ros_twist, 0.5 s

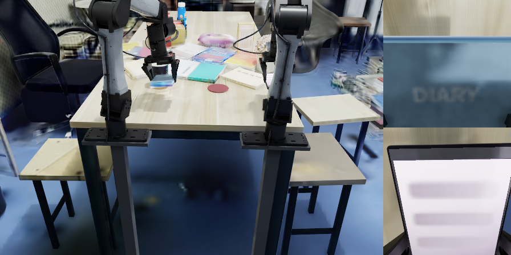R 253 -282 113, 2 -2 -100, 0 -100 2, 72. L 236 125 107, -12 -13 -98, -8 -99 14, 81. Camera -930 -32 580, 87 4 -50, 5 -100 0

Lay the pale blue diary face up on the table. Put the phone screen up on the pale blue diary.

right_twist: {linear: {x: -0.012, y: 0.080, z: 0.011}, angular: {x: 0.01, y: 0.00, z: 0.02}}
right_gripper: {position: 0.058}
left_twist: {linear: {x: -0.010, y: -0.117, z: -0.044}, angular: {x: 0.12, y: -0.11, z: 0.04}}
left_gripper: {position: 0.066}
